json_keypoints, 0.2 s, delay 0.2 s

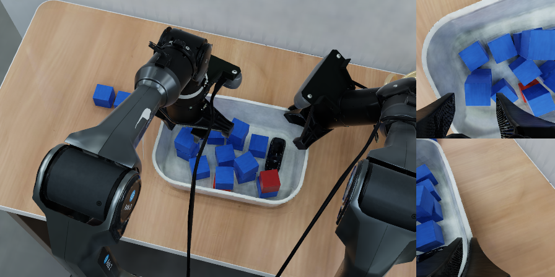R 379 -51 68, 15 66 -73, 94 -33 -11, 10. L 289 119 94, -2 1 -100, -22 -97 -1, 45. Camera -115 -28 959, 41 11 -90, 26 -97 0
{"right": {"points": [360.9, -130.2, 156.0, 365.4, -45.6, 69.8, 393.3, -55.5, 66.7]}, "left": {"points": [292.1, 117.9, 214.0, 282.1, 87.6, 93.8, 296.6, 151.2, 94.2]}}

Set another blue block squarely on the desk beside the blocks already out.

{"right": {"points": [361.1, -130.2, 156.2, 367.5, -46.4, 69.6, 391.2, -54.7, 66.9]}, "left": {"points": [292.1, 117.2, 202.1, 281.5, 86.4, 82.1, 295.9, 150.3, 82.3]}}
